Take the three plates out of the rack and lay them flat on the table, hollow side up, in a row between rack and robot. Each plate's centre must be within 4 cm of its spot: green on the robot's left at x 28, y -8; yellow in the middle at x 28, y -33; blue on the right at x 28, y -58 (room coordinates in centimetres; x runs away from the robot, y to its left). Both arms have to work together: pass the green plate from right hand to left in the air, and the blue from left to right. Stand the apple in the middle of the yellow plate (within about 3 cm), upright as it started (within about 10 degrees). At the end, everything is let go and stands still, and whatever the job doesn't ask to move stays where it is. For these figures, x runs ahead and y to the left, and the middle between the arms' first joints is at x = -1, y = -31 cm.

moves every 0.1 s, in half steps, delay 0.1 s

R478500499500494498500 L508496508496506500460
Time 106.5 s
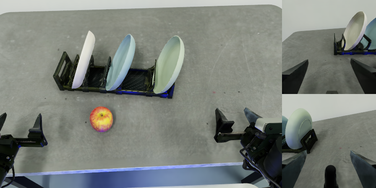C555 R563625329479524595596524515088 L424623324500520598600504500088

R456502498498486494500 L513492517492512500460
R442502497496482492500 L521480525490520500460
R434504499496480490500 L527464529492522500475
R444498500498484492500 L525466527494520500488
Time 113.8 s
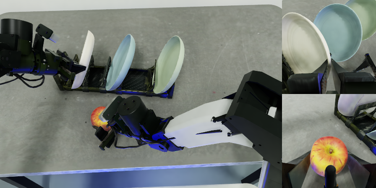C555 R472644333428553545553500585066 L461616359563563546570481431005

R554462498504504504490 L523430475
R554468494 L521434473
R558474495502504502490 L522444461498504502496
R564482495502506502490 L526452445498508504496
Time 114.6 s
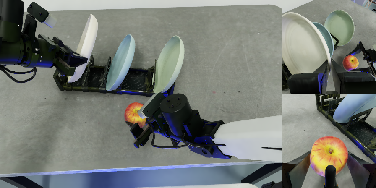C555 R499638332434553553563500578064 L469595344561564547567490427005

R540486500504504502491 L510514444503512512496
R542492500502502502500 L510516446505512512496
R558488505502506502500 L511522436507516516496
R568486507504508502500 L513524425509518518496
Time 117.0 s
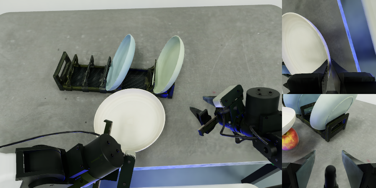C555 R543632338446551567578500563053 L488635304532579552478560423005

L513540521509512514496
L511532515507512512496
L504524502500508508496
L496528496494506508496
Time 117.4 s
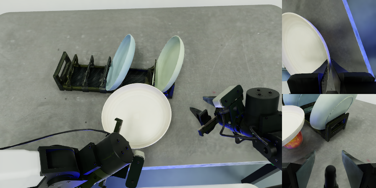C555 R543632338446551567578499563053 L491639310530575558472565430005

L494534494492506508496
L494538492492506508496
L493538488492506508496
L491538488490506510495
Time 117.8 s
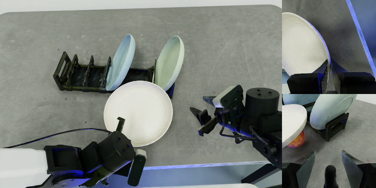C555 R543632338446551567578499563053 L492640312531574560471567432005

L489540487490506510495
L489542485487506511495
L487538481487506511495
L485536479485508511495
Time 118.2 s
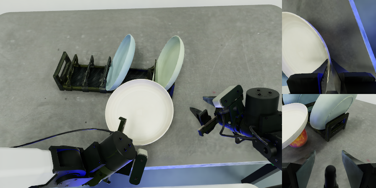C555 R543632338446551567578499563053 L493642313531573561472569433006

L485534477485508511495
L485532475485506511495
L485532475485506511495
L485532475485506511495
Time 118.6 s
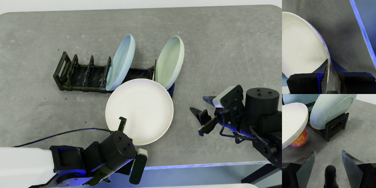C555 R543632338446551567578499563053 L493642314531573561471569433006

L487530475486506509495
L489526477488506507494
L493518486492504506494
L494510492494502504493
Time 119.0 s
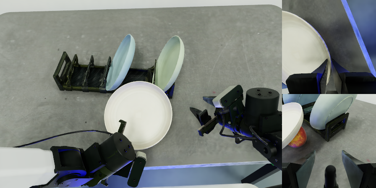C555 R543632338446551567578499563053 L491645312529576558468565431008

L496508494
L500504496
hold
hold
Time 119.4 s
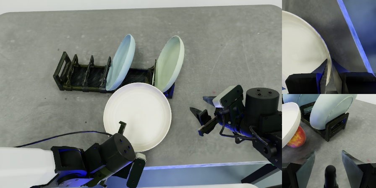C555 R543632338446551567578499563053 L491646311529577556466563430008

hold
hold
R500500500500500500535 L502488498
R500500500500500500535 L500478498
R500500500500500500522 L500464500
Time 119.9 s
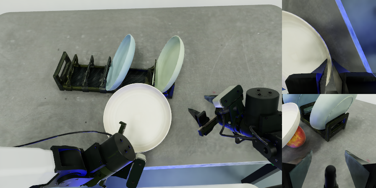C555 R543632338446551567578499563074 L490646310528579555465561429008

L504450506506498496492
L507436512510496494492
L511424517512494491493
L507416514514494491494
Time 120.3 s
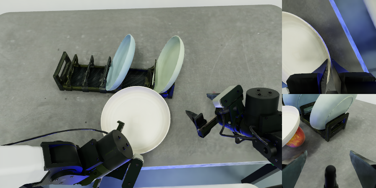C555 R543632338446551567578499563086 L489641307526583550461556427006

L503410514516492491500
R480500495 L488410505516492491500
R462498490 L474408505521490487500
R468498493 L477422511523490487496
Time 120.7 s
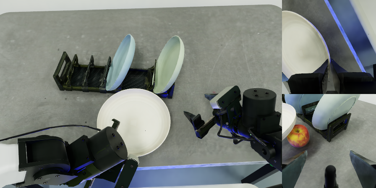C555 R540633337446551567577498564086 L485632302526585546458553426004

R460496490500502504500 L469436519523488487496
R443494485 L459444522523488487496
R439494485 L457450522523488487496
R444494490498506502500 L461456522523490487496
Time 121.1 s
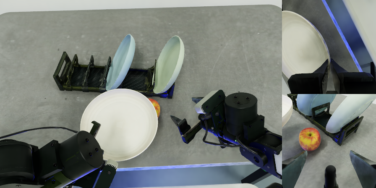C555 R530633334444551565576499566086 L476627298527585546459553426004

R450492494500506502500 L467458525523490487496
R456492496500506502500 L475458527523490487496
R466492497500506504500 L483458529523490487496
R476492499 L491460532523492487496
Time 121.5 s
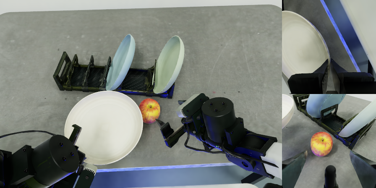C555 R520632331445552565576499565086 L467627296526585546459553425004

R480494499 L495460534525492487496
R482494499 L497460534525492487496
R484494499 L499458534523490487496
R484494501 L501458534523490487497
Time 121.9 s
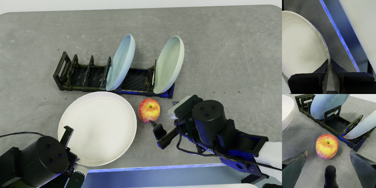C555 R516632330445551566577500564086 L464627295526585546459553426004

R484494501 L501458534523490487497
R486494499 L501458534525490487497
R488494499 L501460534525490487496
R492496502 L505460534525490487496
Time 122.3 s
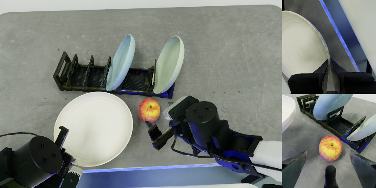C555 R513632330445551566577500564086 L461627295526585546459553426004

R498496504 L508460536523492487496
R500494504 L510460536523490487497
R500494504 L512460537525490485497
R500496504 L512458537525490485497
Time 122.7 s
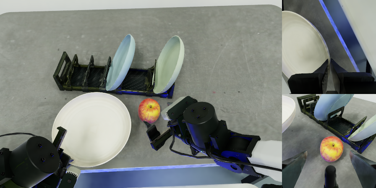C555 R513632330445551566577500564086 L461627295526585546459553426004

R500496502 L514458537523490485497
L511464532521490489497
L507474524514494493497
L501484516510496496497
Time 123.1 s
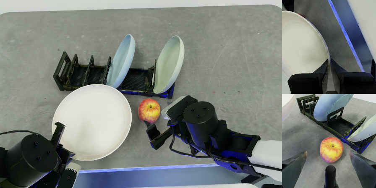C555 R513631330445551567577500563086 L462623298528580552463559428004

L502490508506498498497
L502496504
hold
hold
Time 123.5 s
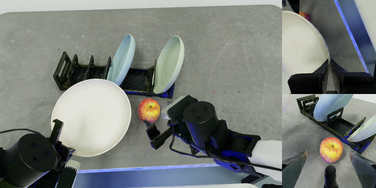C555 R513631330445551567577500563086 L462622299529578555465562430004

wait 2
R498506506500506500500
R496510510500510500500
R491522522500518500500
R487528531500524502500
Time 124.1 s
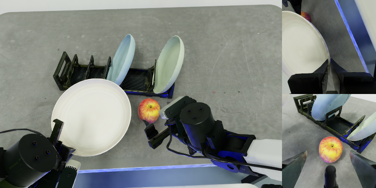C555 R512633331449551569580500560086 L462622299528578556465562430004

R487532533502518502500
R487526529502508502500
R485520523
R487516519
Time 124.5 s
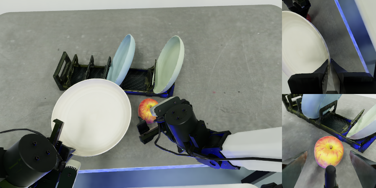C555 R510640337456552573585500552086 L462622299528578556465562430004

R489514512
R492512510
R492510508
R494512508
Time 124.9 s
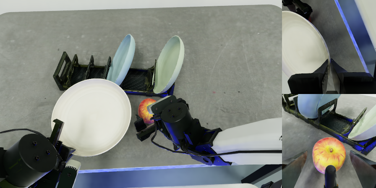C555 R508642339456552573586500551086 L462622299528578556465562430004

R494514506
R494512506
R496508506500498500460
R496504504500498500460
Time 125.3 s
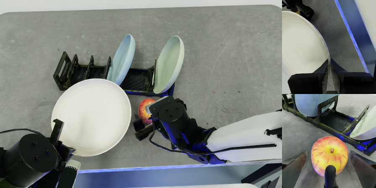C555 R507645341456552573586500551080 L462622299528578556465562430004

R496502502500498500460
R498502498500498500460
R498502498500498500460
R500502498500498500460
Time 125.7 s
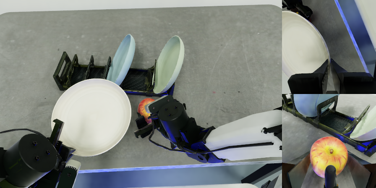C555 R507645341456552573586500551067 L462622299528578556465562430004

hold
hold
hold
hold
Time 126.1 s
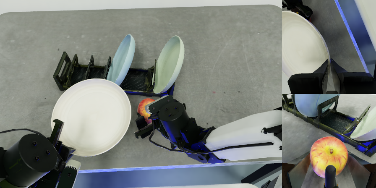C555 R507645341455552573585501552067 L462622299528578556465562430004

R508486490
R519468479
R541464474500498500490 L510508502498500500497
R559474471500496498490 L520516507496500502497
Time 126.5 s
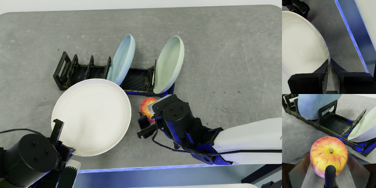C555 R509640339454550573585501553067 L463622299528578556465562430004

R555484476498494496490 L522518505
R555488484498492496490 L530522499494502502497
R565492489498490496490 L540526498492500502497
R570494491498490496490 L546530496490500502497
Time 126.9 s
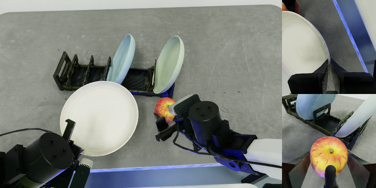C555 R521635336452550572584501555067 L467626300526580553464559428004

R568494501500488498490 L552528500490500500497
R566492509498486498490 L556528506490500500497
R556492508500486498490 L552526508492500500497
R544490504500486498490 L553526516490500500497
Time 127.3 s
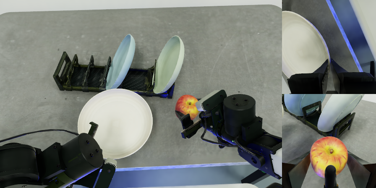C555 R536634337450551570582500558067 L476632301524584548462554425004

R538490502500488498490 L557528525490500502497
R526490501500490500490 L547524522492502502497
R508494498500492500490 L533524519494502500497
R498494498 L525526519
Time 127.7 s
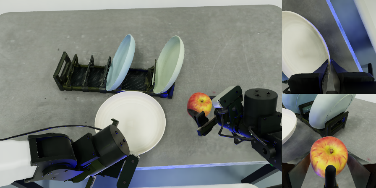C555 R543633338447551567579500562067 L485638305522587544462549422004

R498494500 L523524517496502500497
R498496500 L519520513
R498496500 L516512509
R496496500 L510512506
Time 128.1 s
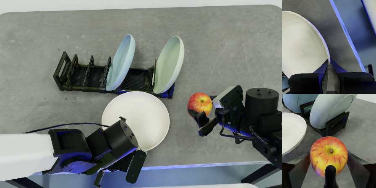C555 R543633338446552567578500563067 L489643308521588543462548421004

R498496500 L506512504
L504514504
L502518502
L502520502
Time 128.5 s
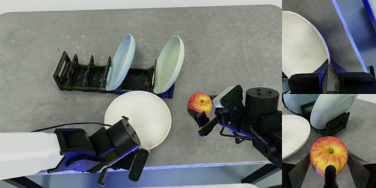C555 R543633338446551566577500563067 L490645310522588543462548421004

L502516502
L500510500
L498506498
L498506496
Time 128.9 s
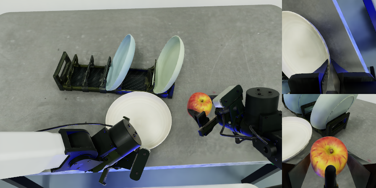C555 R543633338446551566577500563067 L490646310522588543462548421004

L498506496
L498506496
L498504498
hold
hold
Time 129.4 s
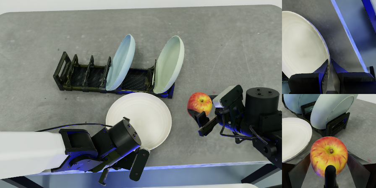C555 R543633338446551566577500563067 L490647310522588542461548421004

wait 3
L500506502
L498512504
L500514504
L502512504
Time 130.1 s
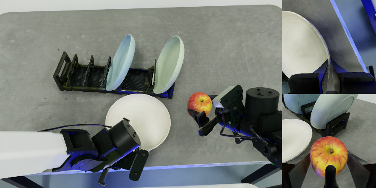C555 R543633338446551566577500563067 L490649310521588542461547421004

L504508504498500498497
L504504504
L502500502500500500519
L502498500500502500519
